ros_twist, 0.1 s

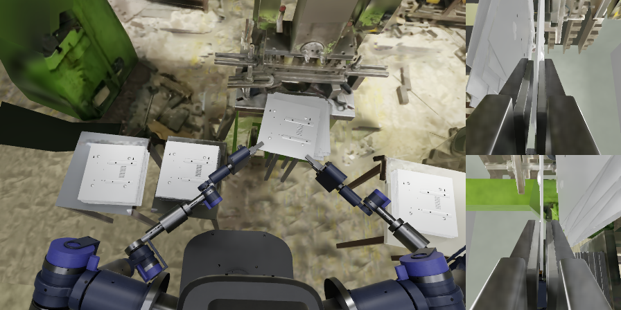R 512 -284 215, 71 71 -2, -2 -1 -100, 3. L 567 -76 216, 64 -77 -3, 1 -2 100, 3. Camera 71 50 1347, 36 0 -93, 3 -100 2

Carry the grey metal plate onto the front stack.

right_twist: {linear: {x: 0.028, y: -0.038, z: -0.003}, angular: {x: 0.00, y: 0.00, z: 0.00}}
right_gripper: {position: 0.000}
left_twist: {linear: {x: 0.030, y: -0.050, z: -0.003}, angular: {x: 0.00, y: 0.01, z: -0.05}}
left_gripper: {position: 0.000}
